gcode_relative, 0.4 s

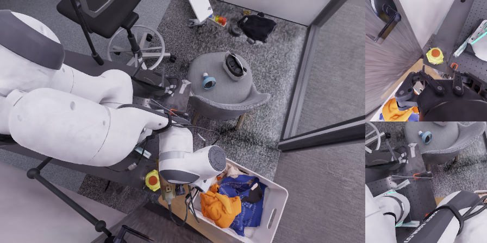R 216 -178 264, -39 -30 -87, -46 88 -10, 71. Camera 266 -134 1094, -7 24 -97, 96 26 0

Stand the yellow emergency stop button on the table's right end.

G91 G1 X-27.3 Y-28.4 Z-26.8 A3.3 B-2.6 C-12.4 S70.4
